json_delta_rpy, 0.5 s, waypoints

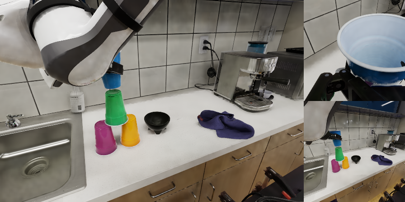R 593 270 314, 63 -66 -41, -72 -69 1, 73. Camera 46 371 451, 82 -38 -43, -42 -91 -1

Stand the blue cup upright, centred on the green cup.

{"arm": {"position": {"x": 2.9, "y": -0.8, "z": -7.2}, "rotation": {"roll": 0.3, "pitch": -0.5, "yaw": -0.3}}}
